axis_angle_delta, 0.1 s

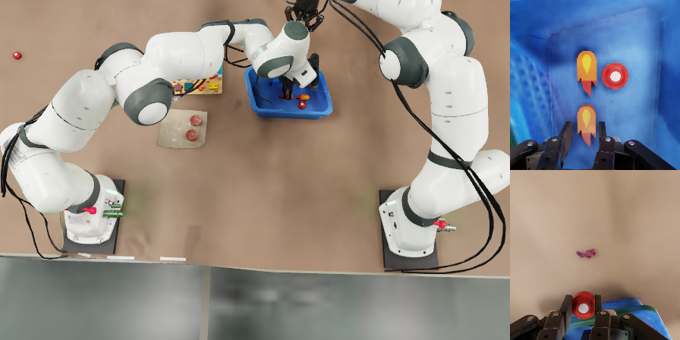R 590 -152 132, -33 9 -94, -27 -96 0, 29. L 415 -115 29, 0 -1 -100, -100 1 0, 33. Camera -255 -27 1190, 30 1 -95, 4 -100 0

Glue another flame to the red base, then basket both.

right position: 0.0 0.0 0.0; rotation: -0.82 -0.57 0.06 0.1; gripper: 0.0
left position: -0.3 0.3 3.2; rotation: 0.94 0.33 -0.03 0.8; gripper: 3.2
